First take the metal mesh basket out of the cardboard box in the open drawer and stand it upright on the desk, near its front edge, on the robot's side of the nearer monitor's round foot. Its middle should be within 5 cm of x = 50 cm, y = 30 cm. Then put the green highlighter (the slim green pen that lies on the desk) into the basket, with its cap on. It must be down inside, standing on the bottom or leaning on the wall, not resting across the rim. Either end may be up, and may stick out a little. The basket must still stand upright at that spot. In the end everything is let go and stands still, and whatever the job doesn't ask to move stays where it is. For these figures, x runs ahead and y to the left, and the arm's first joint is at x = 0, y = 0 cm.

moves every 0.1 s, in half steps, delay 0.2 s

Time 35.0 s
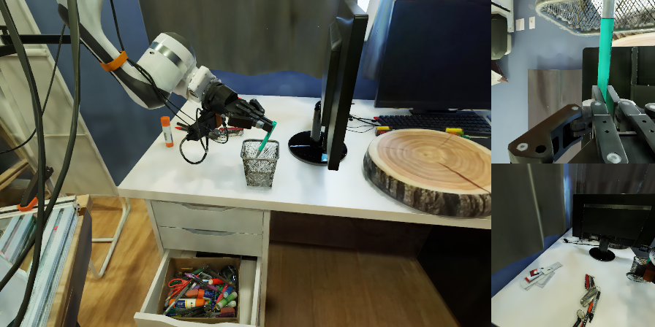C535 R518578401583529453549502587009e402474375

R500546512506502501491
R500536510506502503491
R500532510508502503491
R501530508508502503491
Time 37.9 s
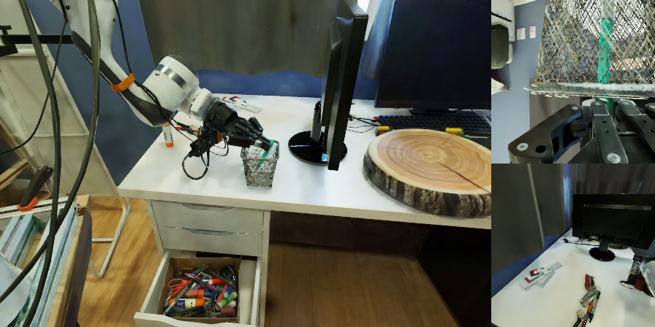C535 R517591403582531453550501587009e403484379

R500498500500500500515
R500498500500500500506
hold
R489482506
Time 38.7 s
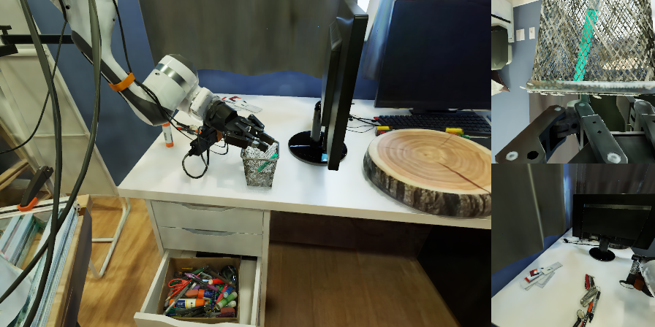C535 R517590405583531453549499587034e402482378

R431394518
R436410507
R444424496
R460450484
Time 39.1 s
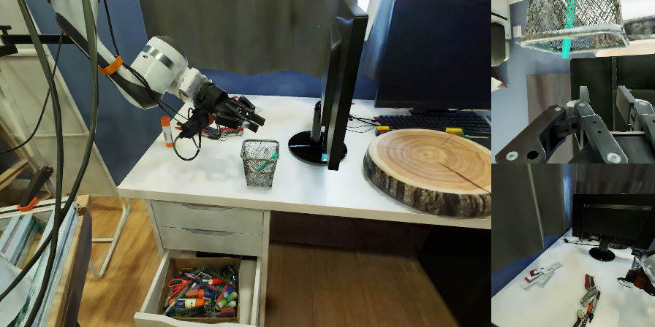C535 R511579412584531454549498587034e399477376

R473468476
R482480473
R484484473
R483484477
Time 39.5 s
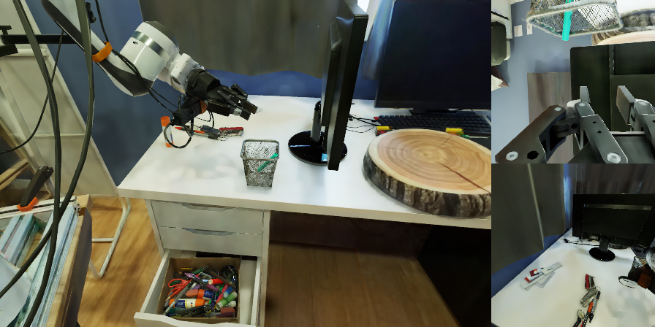C535 R506573414583531454549498587034e397472373

R483484479
R483484479
R483484479
R485484480
R485484481
R485484481
R485484481
R485484481
R485484481
R484484483
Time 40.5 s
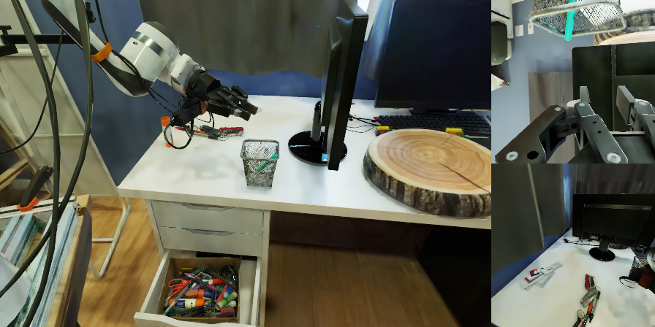C535 R506573413583531454549498587034e397472373

R488486488
R493492493
R497494495
R499496496
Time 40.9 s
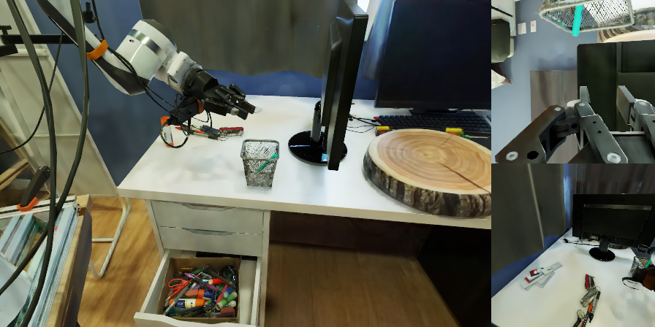C535 R505571411583531453550500587034e396470372

R501498496
hold
hold
hold
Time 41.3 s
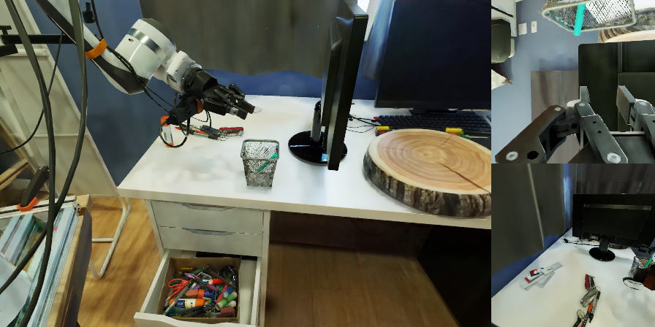C535 R504571411582531453550500587034e396469372

hold
hold
hold
hold
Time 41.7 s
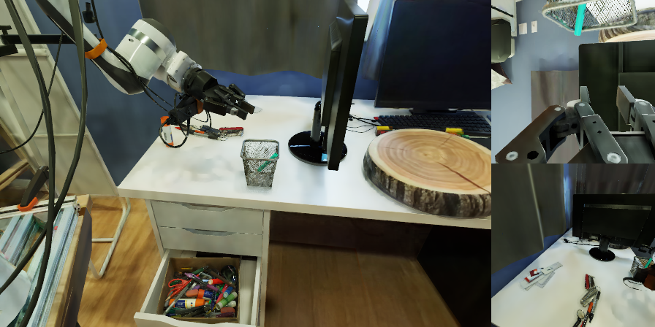C535 R505571411582531452550500587034e396469372

hold
hold
hold
hold
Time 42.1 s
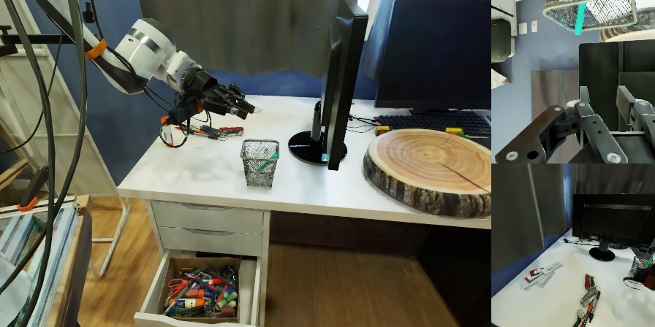C535 R505571411582531452550500587034e396469372

hold
hold
hold
hold
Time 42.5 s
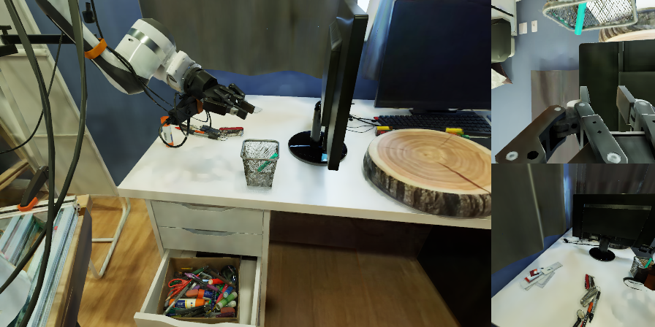C535 R504571411582531452550500587034e396469372

done
